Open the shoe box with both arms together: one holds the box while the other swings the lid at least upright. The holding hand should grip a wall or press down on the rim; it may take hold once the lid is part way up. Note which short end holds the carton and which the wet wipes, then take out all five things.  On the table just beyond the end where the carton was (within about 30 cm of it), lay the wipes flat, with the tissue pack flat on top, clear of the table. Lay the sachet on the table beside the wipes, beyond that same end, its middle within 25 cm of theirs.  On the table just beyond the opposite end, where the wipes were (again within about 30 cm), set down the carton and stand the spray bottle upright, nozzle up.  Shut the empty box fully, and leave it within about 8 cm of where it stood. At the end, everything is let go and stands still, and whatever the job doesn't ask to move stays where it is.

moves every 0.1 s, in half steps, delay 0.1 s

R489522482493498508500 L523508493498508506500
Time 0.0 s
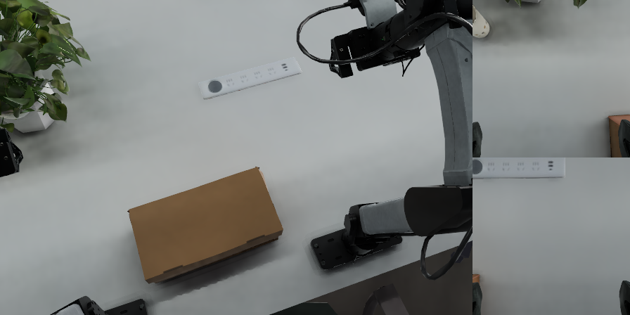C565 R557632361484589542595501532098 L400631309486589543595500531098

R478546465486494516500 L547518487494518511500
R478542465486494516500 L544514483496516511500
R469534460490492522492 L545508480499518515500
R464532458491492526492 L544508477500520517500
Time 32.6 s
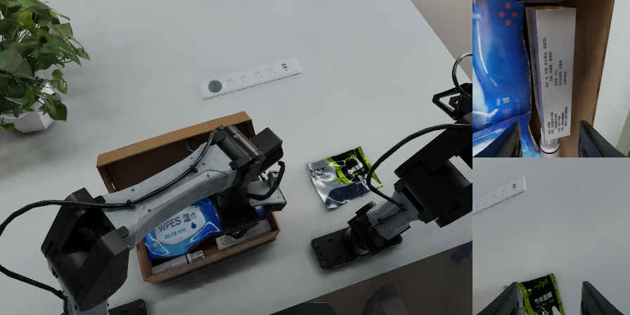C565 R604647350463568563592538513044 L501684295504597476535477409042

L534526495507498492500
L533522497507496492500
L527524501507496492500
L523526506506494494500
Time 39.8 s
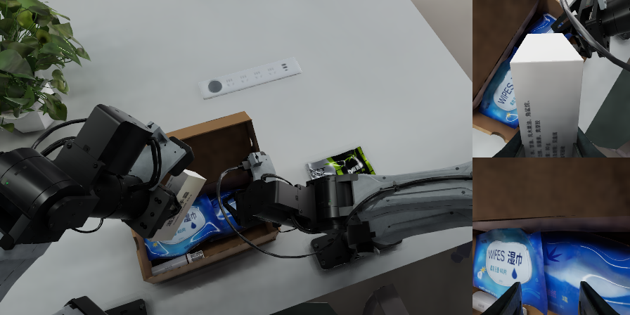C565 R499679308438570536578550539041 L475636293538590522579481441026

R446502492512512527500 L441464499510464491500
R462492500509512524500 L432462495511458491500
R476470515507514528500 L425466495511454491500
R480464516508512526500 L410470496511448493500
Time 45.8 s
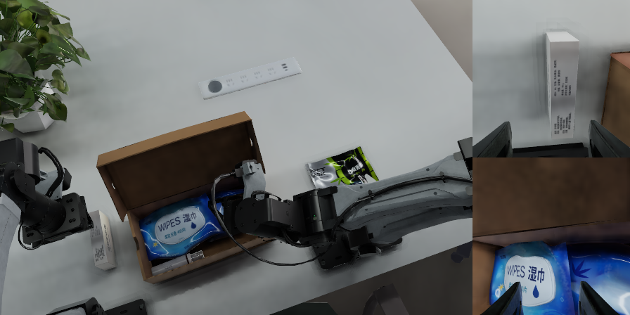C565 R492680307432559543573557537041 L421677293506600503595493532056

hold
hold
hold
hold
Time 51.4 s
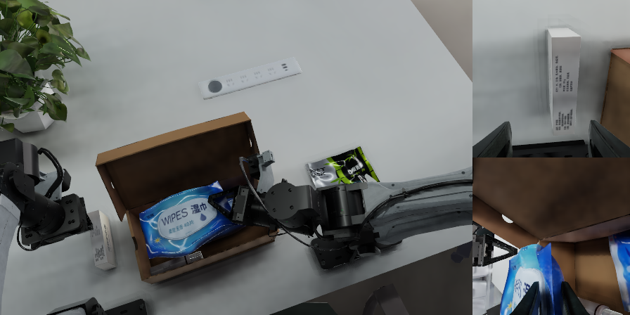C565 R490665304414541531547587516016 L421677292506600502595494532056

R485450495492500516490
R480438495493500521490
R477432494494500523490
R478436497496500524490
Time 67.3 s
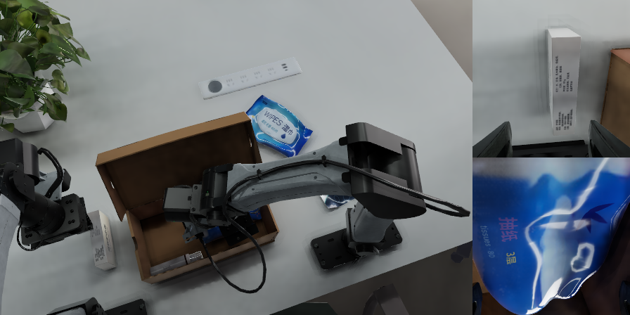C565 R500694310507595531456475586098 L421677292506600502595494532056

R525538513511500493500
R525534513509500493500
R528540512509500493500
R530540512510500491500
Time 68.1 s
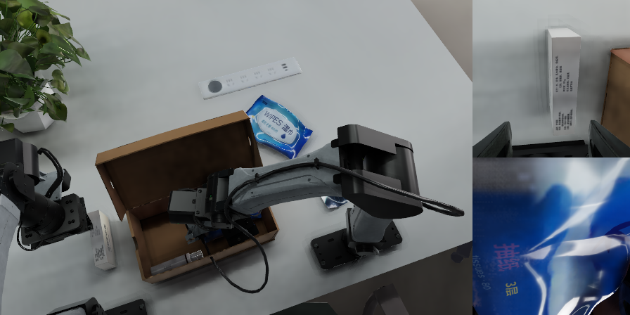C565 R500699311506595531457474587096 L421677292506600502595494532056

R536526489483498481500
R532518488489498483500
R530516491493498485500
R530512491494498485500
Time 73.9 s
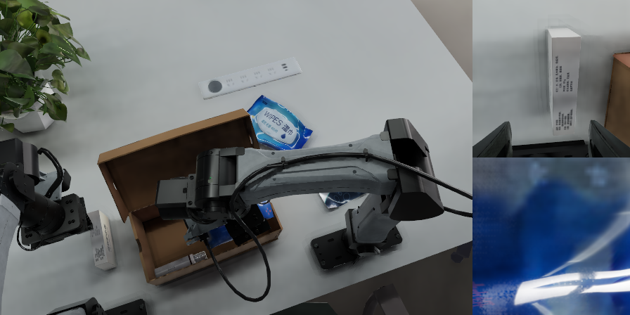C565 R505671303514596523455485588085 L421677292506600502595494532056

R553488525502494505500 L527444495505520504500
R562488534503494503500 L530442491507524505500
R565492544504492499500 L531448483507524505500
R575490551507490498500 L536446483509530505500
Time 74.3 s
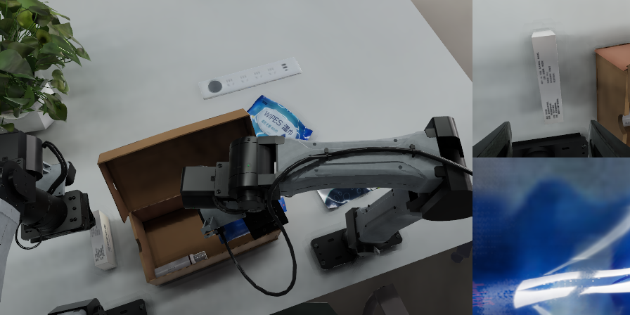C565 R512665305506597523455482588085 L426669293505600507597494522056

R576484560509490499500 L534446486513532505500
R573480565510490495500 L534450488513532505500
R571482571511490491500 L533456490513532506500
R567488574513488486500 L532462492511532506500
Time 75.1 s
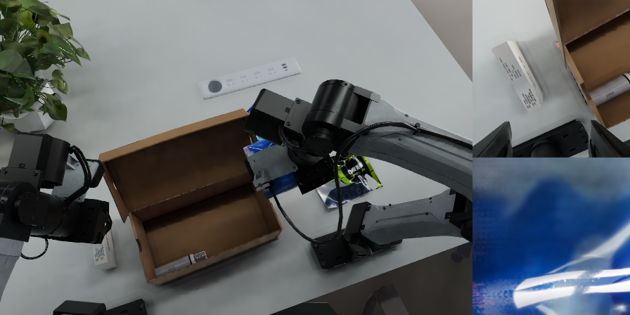C565 R532656324502596529456475586085 L438657291506598519599497488056

R560502584517486481500 L532478500508534507500
R552508588517484481500 L532484500506534508500
R548510593519484483500 L532488500503536510500
R543510597520484486500 L533492503501536509500
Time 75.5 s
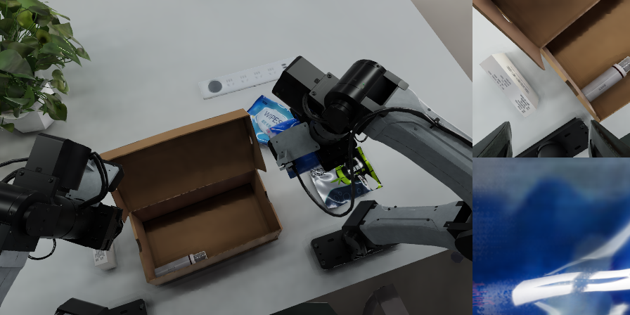C565 R543655334509594533453474585084 L444654290507598521595500470056

R536514603519484488500 L532500505496534511500
R530516608518482489500 L532504505494534511500
R527520611518482491500 L532506505494534513500
R509534613513482494500 L530510504494534513500
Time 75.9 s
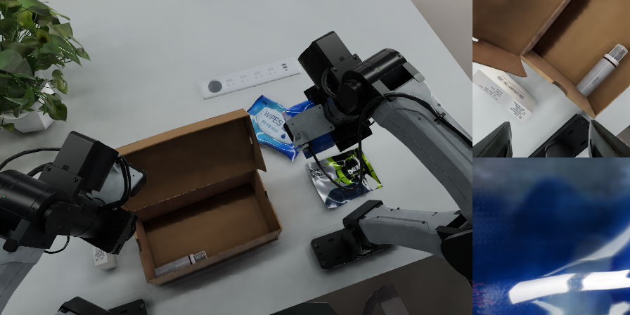C565 R551655346512591539450471582084 L450655290506598517588503453056

R492550616508480496500 L531514502491534514500
R478556613506480500500 L531516502491534514500
R460562598505480504500 L530520504491534514500
R445566587506482508500 L530522504489532513500
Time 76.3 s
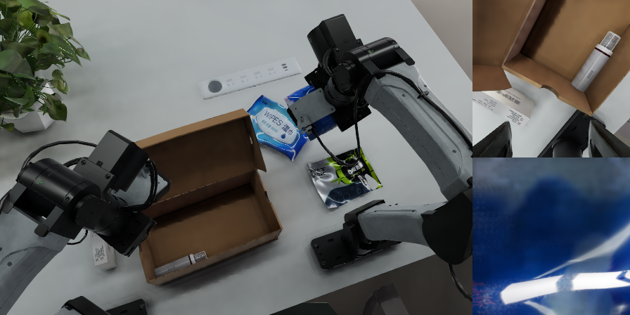C565 R553660359512591541445472579084 L456658289503599511579504439056

R435570577503484510500 L530524506489532513500
R430576562503486510500 L532526507488532515500
R423578552504486508500 L532528507488532515500
R420578542504488508500 L532530507488532515500
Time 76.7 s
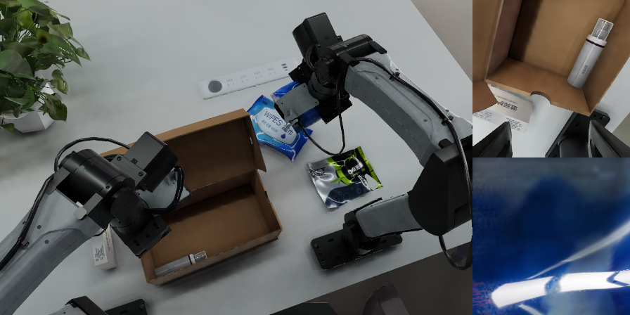C565 R545669367507591540441472575084 L460662289497600503568504427056

R428586537509490503500 L534536505486532516500
R438594532515494501500 L536540506486532516500
R451588525516496497500 L535538508488528515500
R468578531517500500500 L537546509485530518500
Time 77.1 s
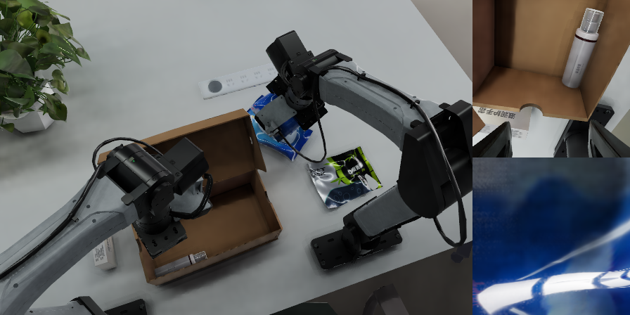C565 R535680368503592540435472570084 L465669288488599494556502417056

R483568536517504500500 L542554508480534521500
R495566532515506499500 L544558509478532522500
R498566529513504500500 L539558505478530522500
R500558525511504499500 L523534506487520514500
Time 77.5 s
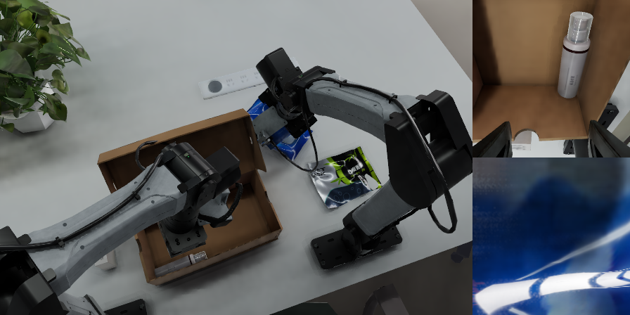C565 R532689369503591542434470569084 L472677288475596485543497410056

R498548523511504499500 L511516504493514508500
R498536523509504499514 L501502503499508504500
R502530520509504499506 L499500502499506504500
R505528516507504498510 L499500502499506504500
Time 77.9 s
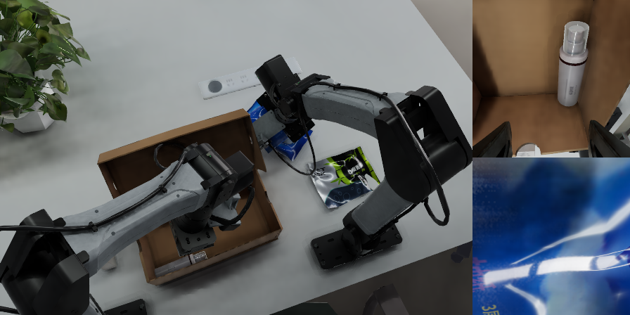C565 R531693370502590544434468568091 L474680288471594483539496408056

R506528513506504496505 L499502502499506504500
R507526511504504495505
R507526509504504495500
R513512506504502495500 L497502497
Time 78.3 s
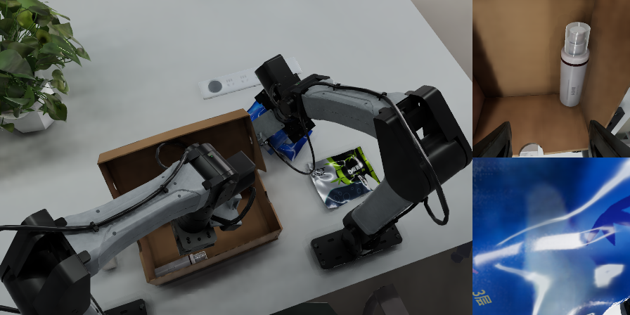C565 R531693371502589545435467568098 L474681289470594484537496407056

R518496502
R524472498
R530452493
R536436489
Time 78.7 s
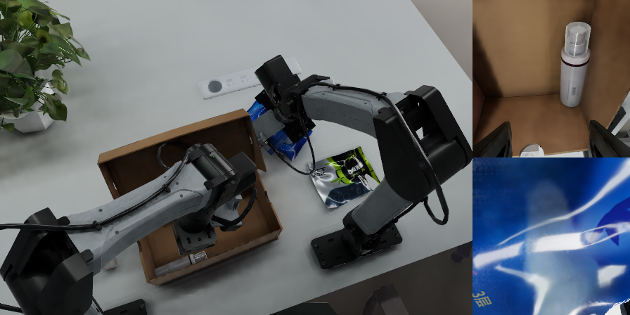C565 R531692371502589546435466568098 L474681289470594484536496407056

R539432490
R527436497491502507500
R513442500479502518500
R490454505469500529496
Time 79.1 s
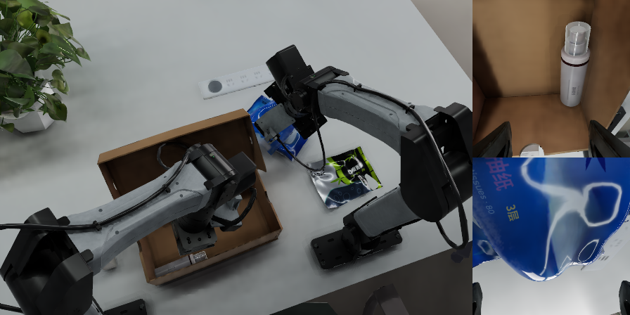C565 R536683370502589545437466570098 L474681289470594484536496407056

R468468502462496536500
R448488499455494539490
R437502497450494540490
R432504495451496542490
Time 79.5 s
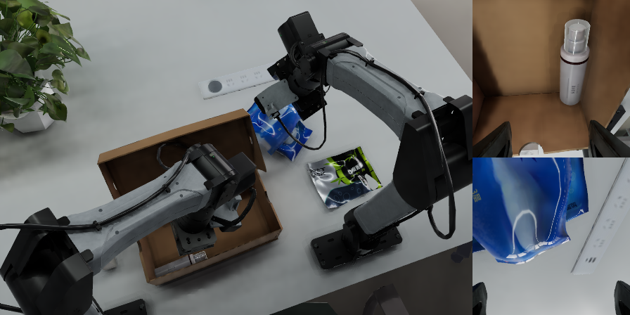C565 R532675373488594533443466575088 L474681289469594484536496407056

R428498494453498545490
R425496489452500547490
R425496489451500549490
R427496483451500549490
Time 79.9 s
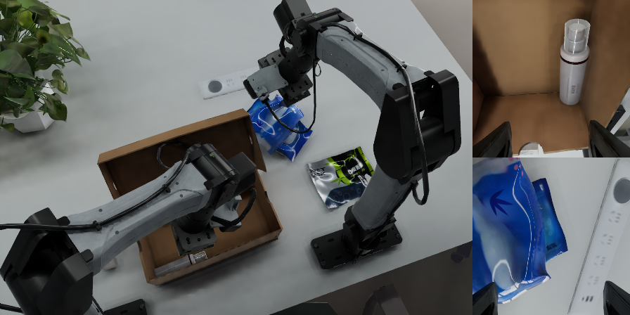C565 R522674375469594515448471581073 L474681289469594484536496407056

R431494478451502549490
R434488471451502549490
R435484467451502551490
R439480462451502551490
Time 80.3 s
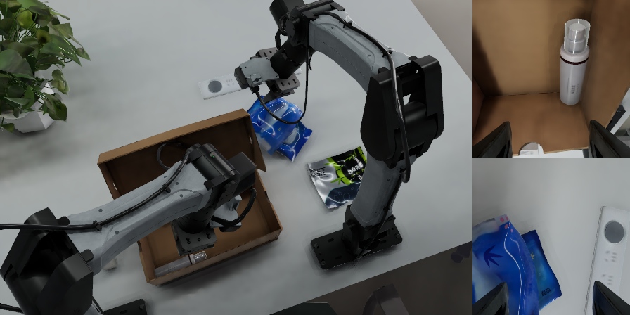C565 R512674373451587497454477586058 L474681289469594484536496407056

R443480457451502551490
R447476452451502551490
R449476446451502551490
R464488456457502538490
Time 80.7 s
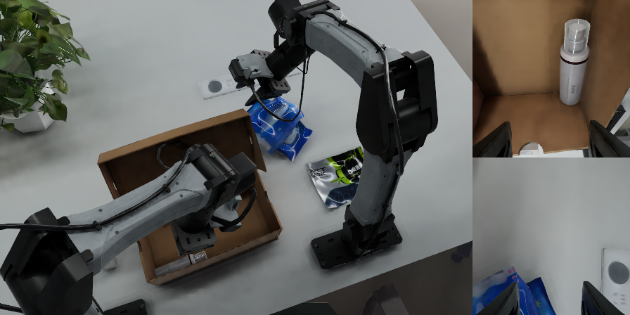C565 R505670368434573483458483589043 L474681289469594484536496407056

R469494455460502535490
R469492460465502534490
R471494460465502533490
R474488472474502531490
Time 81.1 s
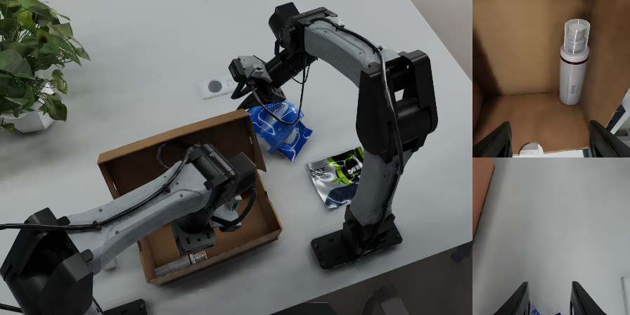C565 R501670361425561473461494592028 L474681289469594484536496407056

R476482479479502529490
R477482480483500526490
R477482480485500525491
R480482478487500525493
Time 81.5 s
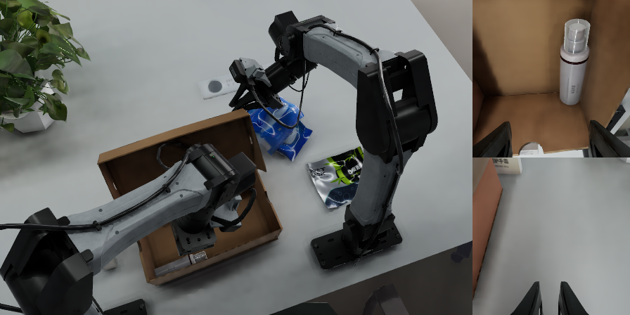C565 R499669358420552469463499593013 L474681289469594484536496407056

R481482476487500525495
R483478481490500524495
R486472487495500521500
R488472492498500518500
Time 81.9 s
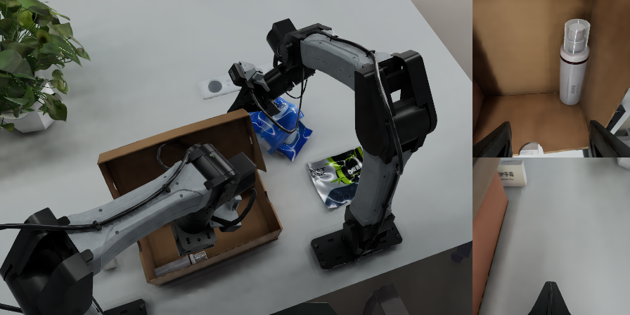C565 R497670356418546466464503593000 L474681289469594484536496407056

R490476492499500516500
R492480493499498515500
R493482491497498514500
R494482494498498512500
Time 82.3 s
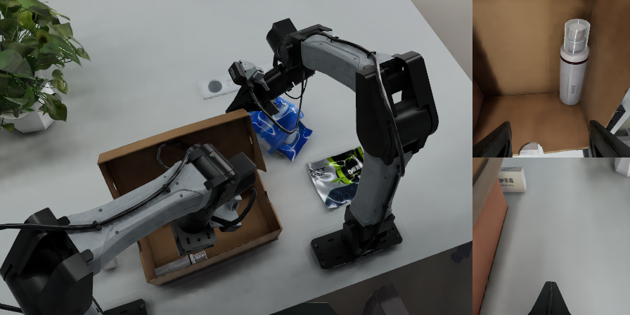C565 R497669356416544467464503593000 L474681289469594484536496407056

R496488494499498508500
R499492497
hold
hold
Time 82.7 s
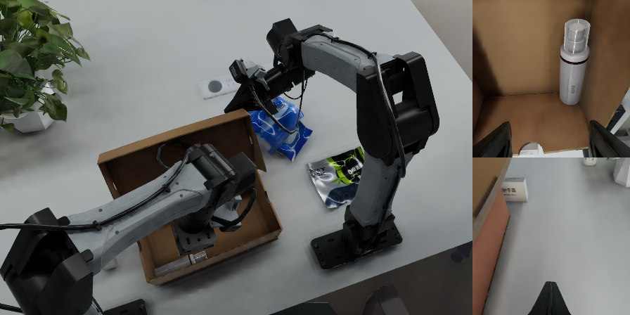C565 R496667355415540466464502593000 L474681289469594484536496407056

hold
hold
L493524495493498495500
L487550489487498494500
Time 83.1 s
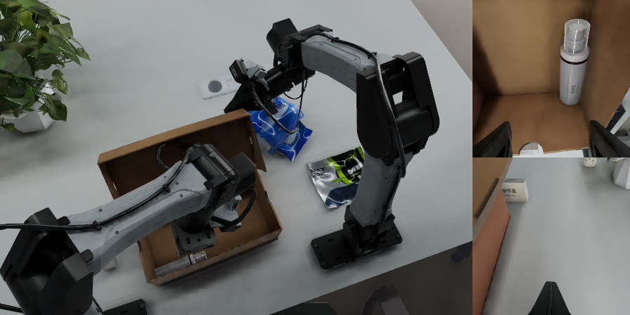C565 R496666355415539466463502593000 L474681289469594484536496407056

L481572481480498491500
L484582478477498488500
L499562489482498485500
L506554487482500483500
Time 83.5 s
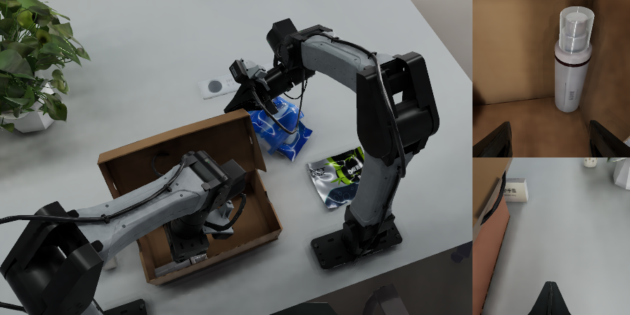C565 R496666355415539466463501593000 L469689285468592475537488408056

L510550484481500481500
L505540485484500484500
L503540484484498486496
L505538485484498486500
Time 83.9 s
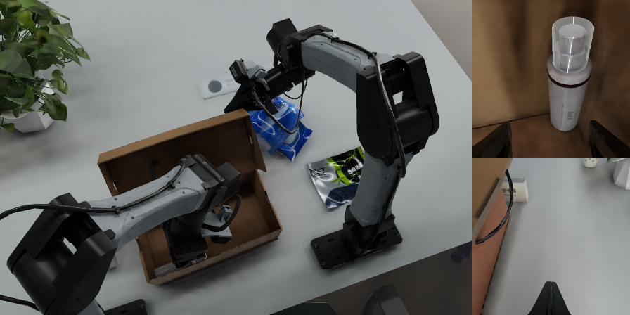C565 R496666355415539466463501593000 L469694284472591469536480409055

L503536484485498488500
L503534486489498490500
L504530489493498491500
L501530490494498492500
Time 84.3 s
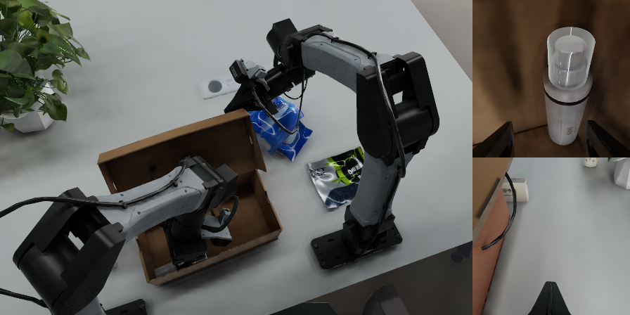C565 R496666355415539465463502593000 L470698283474590465535475410053

L501532490494498492495
L501532490494498494495
L501532490494498494500
L500530494496498494500
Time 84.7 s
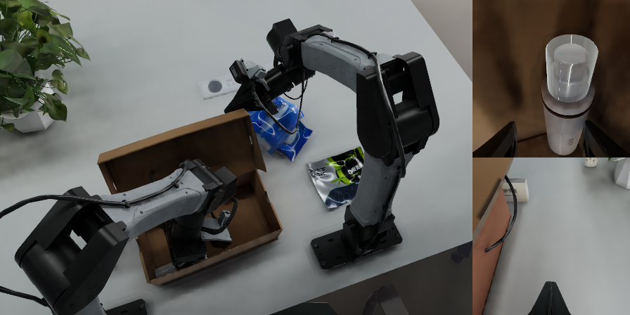C565 R496666355415539465463502593000 L470700282475590464535474410048

L500528494498498495500
L499528496
L499528496
L499528496
L499528496
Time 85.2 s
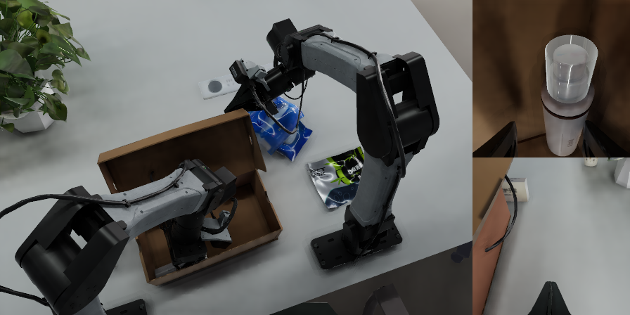C565 R496667355415540465463502593000 L470700282476590463536473411048

L500526500
L501522504
L501520504
L501520504
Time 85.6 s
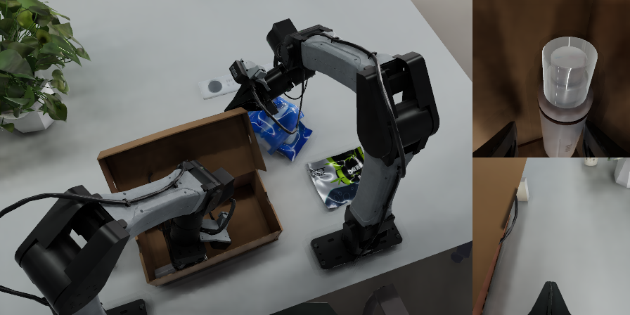C565 R496667355415540465463502593000 L470701281478589461537471412048

L501520504
L499520504
L501520504
L501520504
